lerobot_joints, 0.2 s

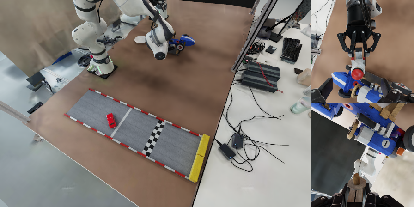R joints -6 18 23 -131 80 95 5, 368 -133 271, -38 93 -5, -81 -36 -46, 32. L joints -48 18 -31 -94 46 117 -24, 302 -117 362, 54 -10 -84, -81 -35 -48, 87. Camera 846 -1128 869, -28 48 -83, 87 49 -2
{"right_j1.pos": -6.4, "right_j2.pos": 17.8, "right_j3.pos": 23.1, "right_j4.pos": -131.4, "right_j5.pos": 79.9, "right_j6.pos": 95.3, "right_j7.pos": 4.7, "right_grip.pos": 37, "left_j1.pos": -47.9, "left_j2.pos": 18.2, "left_j3.pos": -31.1, "left_j4.pos": -94.4, "left_j5.pos": 45.5, "left_j6.pos": 116.9, "left_j7.pos": -23.8, "left_grip.pos": 99}

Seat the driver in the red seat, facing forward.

{"right_j1.pos": -6.3, "right_j2.pos": 18.1, "right_j3.pos": 23.2, "right_j4.pos": -131.3, "right_j5.pos": 79.9, "right_j6.pos": 96.0, "right_j7.pos": 4.7, "right_grip.pos": 0, "left_j1.pos": -47.9, "left_j2.pos": 18.2, "left_j3.pos": -31.1, "left_j4.pos": -94.4, "left_j5.pos": 45.5, "left_j6.pos": 116.9, "left_j7.pos": -23.8, "left_grip.pos": 100}
